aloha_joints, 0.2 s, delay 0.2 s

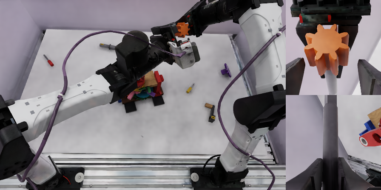R joints 8 117 135 -68 -34 60, 447 -115 325, 43 63 -64, -43 -48 -76, 16. L joints -50 102 81 26 1 50, 389 -113 354, 63 -77 10, -45 -46 -77, 56. Camera -2 3 704, 46 -3 -89, 0 -100 3
[-0.869, 1.779, 1.417, 0.457, 0.025, 0.877, 0.64, 0.148, 2.050, 2.362, -1.195, -0.591, 1.054, 0.18]

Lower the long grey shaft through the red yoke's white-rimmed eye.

[-0.869, 1.781, 1.417, 0.457, 0.025, 0.877, 0.59, 0.148, 2.050, 2.363, -1.198, -0.591, 1.054, 0.00]
